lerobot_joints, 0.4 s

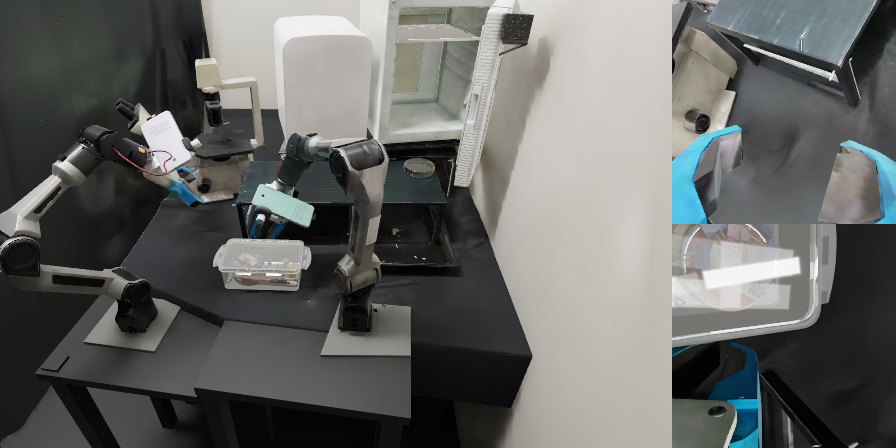R joints 35 86 -58 29 59 -23, 214 -7 68, -6 46 -89, 2 89 46, 9. L joints -29 50 -63 3 66 169, 248 166 199, 62 -34 -71, -75 -54 -39, 61. Camera -714 -240 786, 81 2 -58, 3 -100 1
{"right_j1.pos": 35.4, "right_j2.pos": 85.9, "right_j3.pos": -58.2, "right_j4.pos": 28.5, "right_j5.pos": 59.3, "right_j6.pos": -23.3, "right_grip.pos": 6, "left_j1.pos": -29.2, "left_j2.pos": 50.4, "left_j3.pos": -63.3, "left_j4.pos": 2.5, "left_j5.pos": 66.2, "left_j6.pos": 169.3, "left_grip.pos": 45}

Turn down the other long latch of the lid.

{"right_j1.pos": 35.8, "right_j2.pos": 85.7, "right_j3.pos": -58.0, "right_j4.pos": 28.7, "right_j5.pos": 59.7, "right_j6.pos": -23.1, "right_grip.pos": 6, "left_j1.pos": -29.0, "left_j2.pos": 50.6, "left_j3.pos": -63.3, "left_j4.pos": 2.4, "left_j5.pos": 66.2, "left_j6.pos": 169.8, "left_grip.pos": 45}
